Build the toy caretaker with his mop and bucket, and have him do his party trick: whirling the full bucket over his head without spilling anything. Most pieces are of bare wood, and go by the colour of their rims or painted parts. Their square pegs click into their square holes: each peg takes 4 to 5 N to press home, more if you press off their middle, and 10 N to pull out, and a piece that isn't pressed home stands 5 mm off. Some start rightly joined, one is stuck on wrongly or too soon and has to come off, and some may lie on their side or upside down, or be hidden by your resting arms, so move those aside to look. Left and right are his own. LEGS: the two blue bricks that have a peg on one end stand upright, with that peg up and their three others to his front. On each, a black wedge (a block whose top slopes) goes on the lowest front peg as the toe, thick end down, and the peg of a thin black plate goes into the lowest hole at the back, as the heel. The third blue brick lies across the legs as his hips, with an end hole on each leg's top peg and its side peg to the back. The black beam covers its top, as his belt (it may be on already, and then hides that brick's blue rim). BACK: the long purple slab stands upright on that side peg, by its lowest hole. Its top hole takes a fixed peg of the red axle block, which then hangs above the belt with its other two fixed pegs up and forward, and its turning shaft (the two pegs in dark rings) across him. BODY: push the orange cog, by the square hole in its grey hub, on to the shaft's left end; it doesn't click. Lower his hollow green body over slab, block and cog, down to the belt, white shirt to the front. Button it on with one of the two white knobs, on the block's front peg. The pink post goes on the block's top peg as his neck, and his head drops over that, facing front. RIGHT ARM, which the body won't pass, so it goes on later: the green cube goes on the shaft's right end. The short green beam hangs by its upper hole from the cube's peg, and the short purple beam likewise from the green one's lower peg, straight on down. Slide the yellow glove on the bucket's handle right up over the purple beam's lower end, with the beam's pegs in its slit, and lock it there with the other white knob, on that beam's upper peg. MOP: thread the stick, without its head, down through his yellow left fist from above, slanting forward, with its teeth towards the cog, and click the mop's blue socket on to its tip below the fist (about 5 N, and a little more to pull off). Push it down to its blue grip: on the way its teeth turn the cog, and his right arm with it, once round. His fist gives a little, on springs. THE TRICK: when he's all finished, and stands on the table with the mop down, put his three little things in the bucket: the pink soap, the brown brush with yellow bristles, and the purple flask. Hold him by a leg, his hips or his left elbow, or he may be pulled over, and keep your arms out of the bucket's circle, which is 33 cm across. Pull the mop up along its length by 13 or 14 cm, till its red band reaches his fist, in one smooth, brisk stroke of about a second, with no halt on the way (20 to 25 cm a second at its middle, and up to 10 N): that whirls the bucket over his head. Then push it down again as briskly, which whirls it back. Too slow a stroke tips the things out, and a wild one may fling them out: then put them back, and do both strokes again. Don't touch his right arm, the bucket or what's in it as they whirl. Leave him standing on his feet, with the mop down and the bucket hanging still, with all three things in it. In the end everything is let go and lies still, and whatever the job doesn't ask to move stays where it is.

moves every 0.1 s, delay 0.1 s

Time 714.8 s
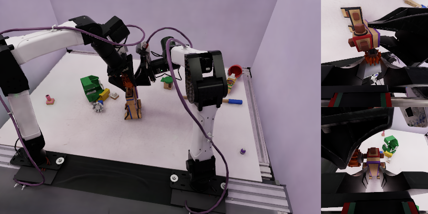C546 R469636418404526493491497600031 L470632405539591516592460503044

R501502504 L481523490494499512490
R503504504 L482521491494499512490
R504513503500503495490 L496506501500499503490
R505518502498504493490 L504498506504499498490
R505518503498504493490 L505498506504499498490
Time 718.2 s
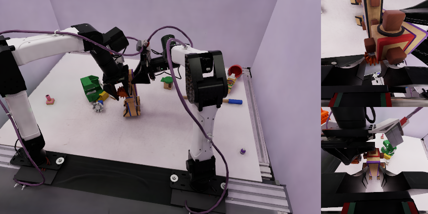C546 R469633419403524493491493599031 L463640400529595509595470506044

R502509501499502497490 L509490508505499494490
R502509501499502497490 L509490507504499494490
R501508501499502497490 L509490507504499494490
R501508501499502497490 L509490507504499494490
R501507501499502497490 L509490507504499494490
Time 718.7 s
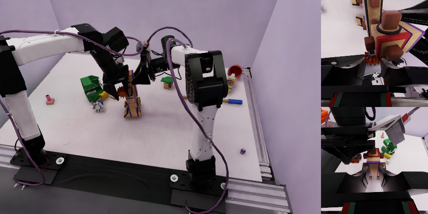C546 R469634419403525493491494599031 L463640400529595509595470506044

R501507501 L509490507504499494490
R501506501 L509490507504500494490
R501506501 L509490507504500494490
R501506501 L508490507504500494490
R501506501 L508490507504499494490
R501506501 L508490507504499494490
R501506501 L509491506504499494490
R501506501 L508491506504500494490
R501506501 L508491506504500495490
R501506501 L508491506504500495490
R501506501 L507491506504500495490
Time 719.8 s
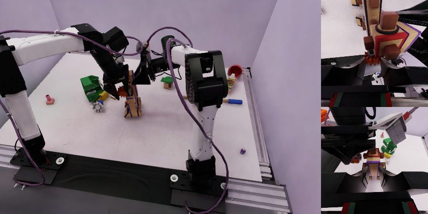C546 R469635419404526494492494599031 L464640400530595510595469506044

R500505500 L508491506504499495490
R500503500 L508491505504499495490
R500503499 L508491505504500495490
R500503499 L508491505504500495490
R500503499 L509489505503500495490
R500503500 L510487506502500496490
R500503500 L510487506502499496490
R499503500 L509487506503499497490
R499503500 L508491505503499497490
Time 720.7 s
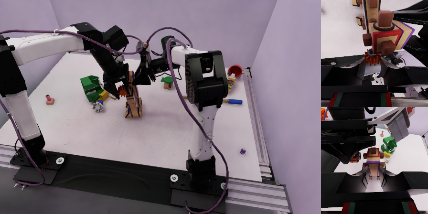C546 R469635419404526494492494600031 L464639401531595510595469506044

R500503500 L507493505502500498490
R500503500 L508493504502500497490
R499503500 L508493504502500497490
R499503500 L508493505502500497490
R500503500 L508493505502500497490
R500503500 L508493505502500497490
R499503500 L508493505502499497490
R499503500 L508493505502499497490
R499503500 L508494504502500497490
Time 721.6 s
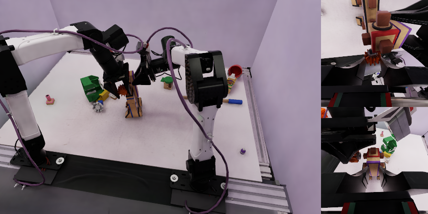C546 R469635419404526494492494600031 L464638401531594510595468506044

R500503500 L507495504502500498490
R499503500 L507495504502500498490
R499502500 L507495504502500497490
R500503500 L507495503
R500502500 L506495503
R500502500 L506495503
R499503500 L506495503
R499502500 L506495503
R500503500 L506495503
R499502500 L506495503
R499502500 L506495503
R500503500 L506495503
R499503500 L505496503
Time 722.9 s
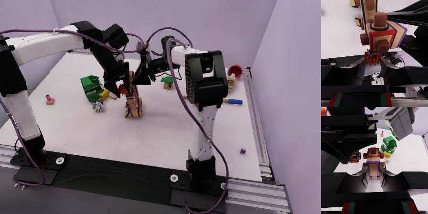C546 R469635419404526494492494599031 L465638401532594511594467505044

R500502500 L504498502
R500503500 L503498501
R499503500 L503499501
R499502500 L503499501
R499502500 L503499501
R499502500 L503499501
R500502500 L504497504497501504490
R499503500 L505496506494502509490
R499502498499499500490 L504497509495502509490
R499502497498499500490 L494505505495501509490
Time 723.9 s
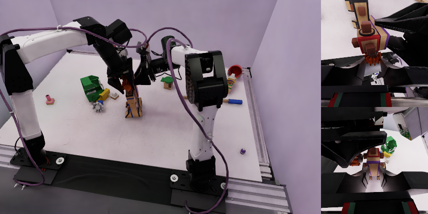C546 R469635419404526495493494600031 L470634405532594510594468505044

R499502496 L487507502497501508490
R499502495497499500490 L487505505499500506490
R498502494497499501490 L489504508500500505490
R498502493496498501490 L490504511501500504490
R499502493496498501490 L490504513501500504490
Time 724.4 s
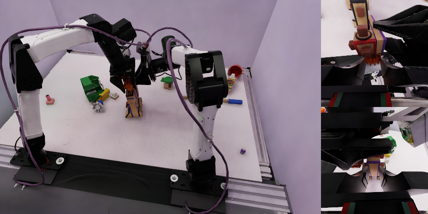C546 R469635419404526495493494600031 L469635405529595508596471505044

R499502494496498501490 L490505513502499503490
R499502493496498501490 L490504513502499503490
R498502493496498501490 L490505513503499503490
R498502493496498501490 L490505513503498503490
R499502493496498501490 L490505513503498503490
R499502494496498501490 L490505513503498503490
R499502494496498501490 L490505513503498503490
R498502493496498501490 L490505513503498503490
R498502493496498501490 L490505513503498503490
R499502493496498501490 L491505513503498503490
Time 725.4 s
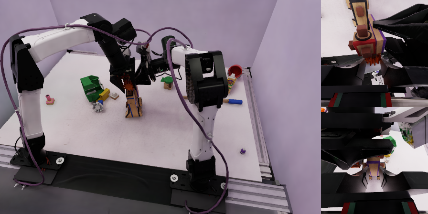C546 R469635420404526495493493600031 L469635405529596506596471505044

R499502493495498501490 L491505512503498503490
R499503492495498501490 L492505511503498504490
R499503491494498501490 L492505511503498503490
R499503493495498500490 L493506503501498502490
R499503494496498500490 L494507497499499501490
R500503494496499500490 L494508493498499500490
R500503494496499500490 L495506493
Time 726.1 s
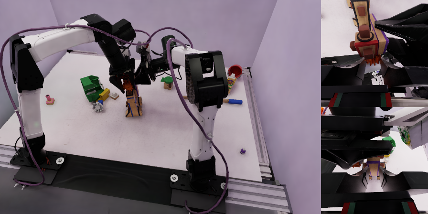C546 R469635420404527495493492599031 L468637405527596505596472505044

R500503495496499500490 L498500490498500498490
R499503495497499500490 L501495487498500496490
R500503496497499500490 L501494482497501496490
R500503496 L501495479496501496490
R500503497 L502495477495501496490
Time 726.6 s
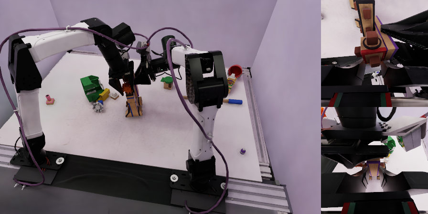C546 R469635420404527495493492599031 L467639405527596506596472506044

R499503497498499500490 L503495475494502496490
R499503497 L504495476494502496490
R499503497 L503494479495502496490
R499503497 L503494480495502496490
R499503497 L503493481495502496490
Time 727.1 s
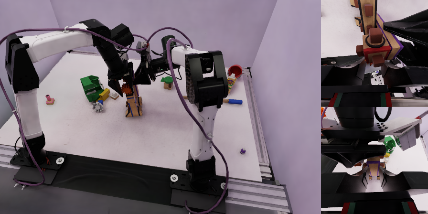C546 R469635420404527495493492599031 L467640404528596505596471507044

R499503497 L503493481495502497490
R499503497 L503494481495502497490
R499503497 L502494481496502497490
R499503497 L502494481496502497490
R499503497 L502494481496502497490
R499503497 L502494482496502497490
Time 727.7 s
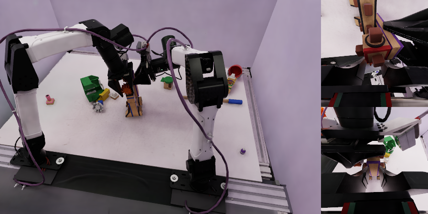C546 R469635420404527495493492599031 L467639404529596505595471507044

R499503497 L502494482496502497490
R500503497 L502494482495502498490
R500503497 L502494481495502498490
R500503498 L502494481495502498490
R500503497 L502494481495502498490
R500503497 L502494481495502498490
R500503497 L502494481495502498490
R500503497 L501494482496502498490
R500503497 L500495485497502499490
R500503497 L498498490
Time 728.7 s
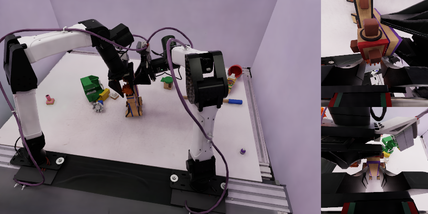C546 R469635420404526495493492599031 L468638401532595503594468507044

R500503498 L497501495
R500503498 L497503496
R500503498 L497503496
R500503498 L497503496
R500503499 L497503496
R500503499 L497503496
R500502499 L497503496
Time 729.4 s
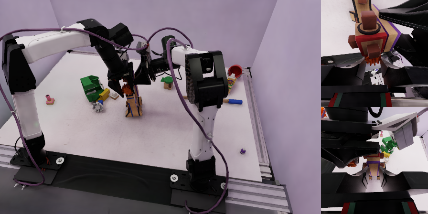C546 R469635420404526495493492599031 L468637401532595502594468507044

R500503499 L498502497
R500503499 L499501498
R500503499
R500502499
R500502499
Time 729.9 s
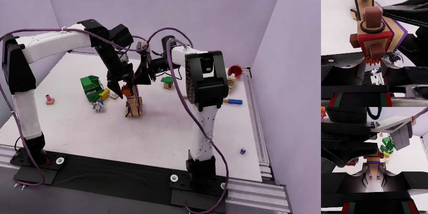C546 R469635420404526495492492599031 L467638400531595501595469507044

R500502499 L501499501501500493490
L501497502502500485490
R500501500 L503495504504500478490
L509488509507500472490
L514484517509500469490
R500500502500500500490 L517485519510500468490
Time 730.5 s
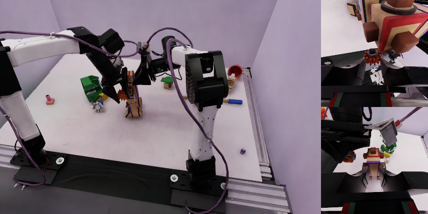C546 R469635419404526494492493599031 L465639396546589501589454507044

R500500503 L517486519510501468490
R500499503 L517485518510501468490
R500499503 L517481518510501467490
R500498503 L517479519511500467490
R500498504501501500490 L517477518511500467490
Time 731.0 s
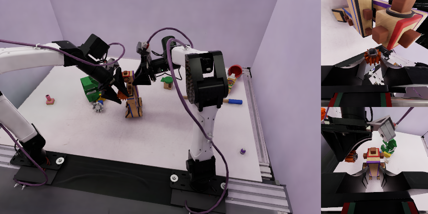C546 R470635419404526494492493599031 L466640397570572505571430505044

R499498504 L516476518511500466490
R499497505503501500490 L515474518511501466490
R499497506 L514473518512501466490
R500497506503501500490 L513471517513501466490
R500496506503501500490 L512468516513501465490
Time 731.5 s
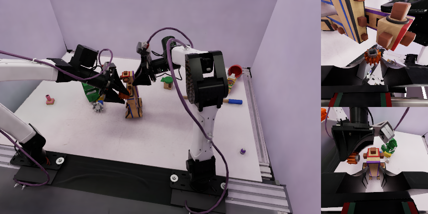C546 R470635419404526494492494599031 L468640399587548509548412503044

R500496507504501500490 L510467515514500465490
R499496507504501501490 L508465515514500465490
R499495507504501501490 L507467515514500465490
R499495507504501501490 L505470514514500466490
R499495507504501501490 L503472512512500473490
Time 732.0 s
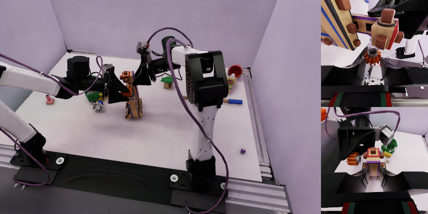C546 R470635419404526494492495600031 L470638401598517512518402499044

R499495507505500501490 L501471509512499480490
R499495507505500501490 L500469508512499485490
R499495508506500501490 L499476508510499489490
R499494508506500501490 L498485508507499493490
R499494508506500501490 L498490508506498495490
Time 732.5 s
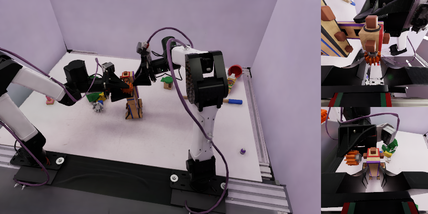C546 R470635418404526494492496600031 L471632401599503511504400493044

R499494508506500501490 L499492509505498496490
R499494508506500501490 L499493509505498496490
R499494508506500501490 L499493509505498496490
R499494508506500501490 L499493509506497496490
R499494508506500501490 L499493509505497496490
R499494508506500501490 L499494509505497496490
R499494508505500501490 L499494509505497496490
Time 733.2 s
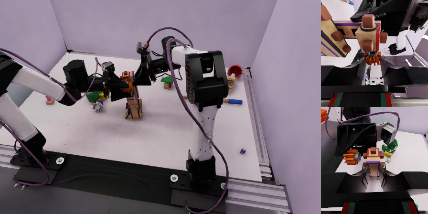C546 R470635419404526494492495600031 L471632401599502511503400493044

R499495507504501501490 L499494509505497497490
R500498504 L499495509505497497490
R500500502 L499495509505497497490
L499495509505497497490
L499495509505497497490
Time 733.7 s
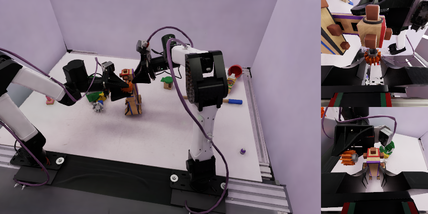C546 R469634421403525495492489599031 L471631401599502511503400493044

R501502498 L499495509505497497490
R501502498 L499495509505497497490
R501502498 L499496508504498498490
R501502498 L500498505503499499490
R501502498 L501498503
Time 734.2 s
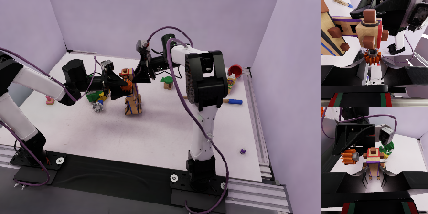C546 R469633421403525495492489599031 L471631403599500512501400490044

R501502498 L501498503
R501502498 L501498503
R501502498 L501498503499499501490
R501502498 L501499504495500502490
R501502498 L500499504492500504490
R501502498 L500498504489501505490
R501502498 L501495504491501504490
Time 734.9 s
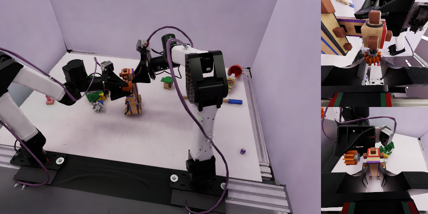C546 R469634421403525495493490599031 L470633403599504513504400496044

R501502498 L501490503495501501490
L502488501
L501488501
R501497500 L501488501
R501497500 L501488501
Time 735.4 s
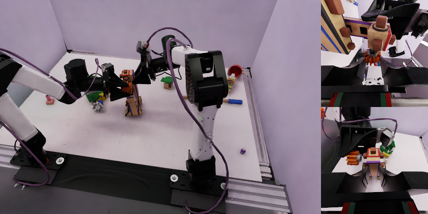C546 R469635421403526495493492599031 L470634404599507512507400501044

R500497500 L501488501
R500497500 L501488501
R500497500 L501488501
R500497500 L501488501
R501497500 L501490501
R501497500 L501496500
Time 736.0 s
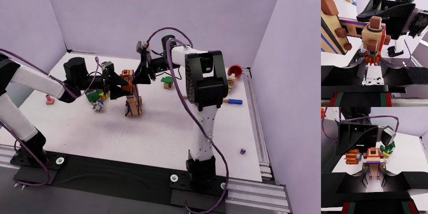C546 R469635421403526495493492599031 L470631404599505512505400500044

R500497500
R500497500
R500497500
R500497500
R500497500
R501497500
R501497500
R500497500
R500497500
R500497500
R500497500
R501497500
R500497500
R500497500 L500500501498497498490
R500497500 L499500501497493495490
R500497498 L498501505498492495490
R500497497500499500490 L497503508499492496490
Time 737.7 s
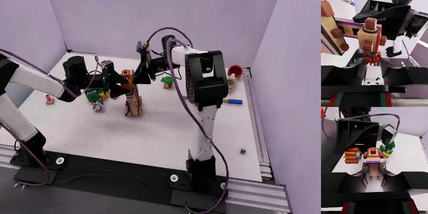C546 R469635421403526495493492599031 L470629405599504514503400502044

R500497496 L497505506499495498490
R499497496499499501490 L497507507499495499490
R499497495 L497508508499496500490
R499497494498498501490 L498508509500496500490
R499497494 L497508510500496500490
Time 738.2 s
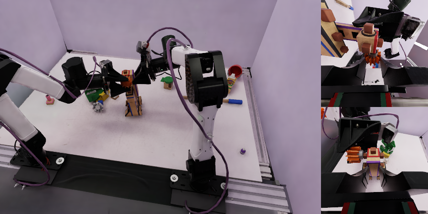C546 R469635420404526495493492599031 L470629406599501517501400503044

R499497494 L497506510500496500490
R499497494 L497505509500496500490
R498496493498498501490 L497504509500496500490
R498496494 L497504509500495500490
R498496494 L497504510500495500490
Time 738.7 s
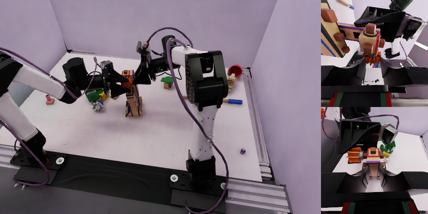C546 R469635420404526495493493600031 L471630406599501516501400503044

R498496494 L497504510500495500490
R498496494 L497504510500495500490
R498496494 L497504510500495500490
R498496494 L497504510500495500490
R498496495 L497504510500495500490
R499496495 L497504509500495500490
R499496495 L496504509500495500490
R499496495 L496503508500495500490
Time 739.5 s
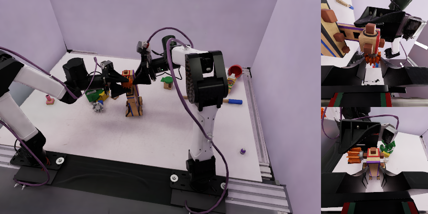C546 R470635420404526496493492599031 L471630406599501516500400502044

R499496495 L496503508500495501490
R499496495 L496503508499495501490
R499496498500499501490 L497503503501498504490
R500496500501499501490 L498502498502501508490
R500494500 L498505499502501509490
R499493500502499502490 L498506500501501508490
R498491499502499502490 L499508500500500506490
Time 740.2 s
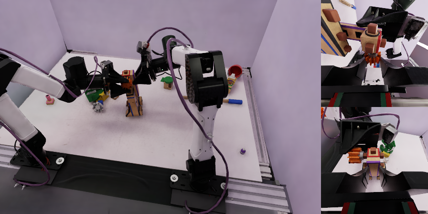C546 R470635420404526495493492599031 L470630406599505515505400502044

R498490499502498503490 L498511501498499505490
R498489499502498503490 L498512502498499505490
R498488499503498504490 L498512501498499505490
R497490497501498503490 L498509504499498504490
R497491496500498503490 L499506506499498503490
